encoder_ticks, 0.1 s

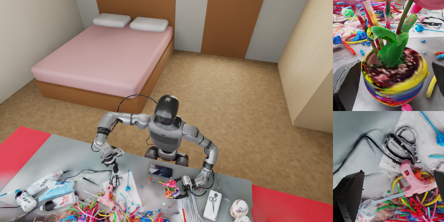R joints -94 -89 94 6 -7 -51 61, 248 -256 141, 5 -2 -100, 42 91 0, 79. L joints -3 53 -32 14 -43 -37 -39, 241 110 57, 53 -84 -10, -84 -54 0, 79. Camera 664 195 1141, -67 -20 -71, -28 96 0
983,1037,3118,2121,1967,1466,2739,79,2009,2656,1681,2209,1555,1633,1607,79

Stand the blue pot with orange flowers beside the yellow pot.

983,1037,3118,2121,1967,1466,2739,80,2125,2788,1741,2117,1451,1593,1565,80
